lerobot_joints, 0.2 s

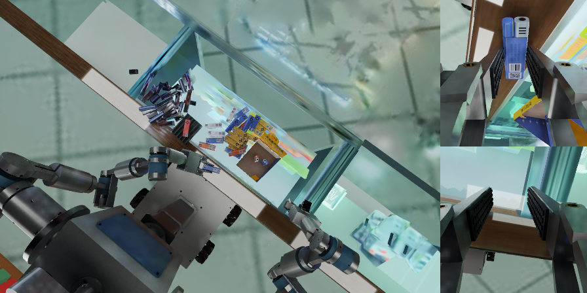R joints 142 -72 -92 -96 20 136 -7, 463 -370 146, 20 -1 -98, 20 -98 5, 38. L joints -90 -112 141 -111 6 102 -159, 368 -6 27, 17 -42 -89, 93 37 1, 24. Camera 364 -69 1125, 10 8 -99, 62 -79 0
{"right_j1.pos": 142.4, "right_j2.pos": -72.5, "right_j3.pos": -92.1, "right_j4.pos": -95.8, "right_j5.pos": 20.1, "right_j6.pos": 135.6, "right_j7.pos": -7.3, "right_grip.pos": 41, "left_j1.pos": -89.8, "left_j2.pos": -111.5, "left_j3.pos": 141.2, "left_j4.pos": -111.1, "left_j5.pos": 5.8, "left_j6.pos": 101.8, "left_j7.pos": -159.2, "left_grip.pos": 26}

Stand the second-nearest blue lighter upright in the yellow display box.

{"right_j1.pos": 142.4, "right_j2.pos": -72.5, "right_j3.pos": -92.1, "right_j4.pos": -95.8, "right_j5.pos": 20.1, "right_j6.pos": 135.6, "right_j7.pos": -7.3, "right_grip.pos": 42, "left_j1.pos": -91.9, "left_j2.pos": -109.7, "left_j3.pos": 145.5, "left_j4.pos": -114.5, "left_j5.pos": 5.0, "left_j6.pos": 102.5, "left_j7.pos": -153.4, "left_grip.pos": 20}
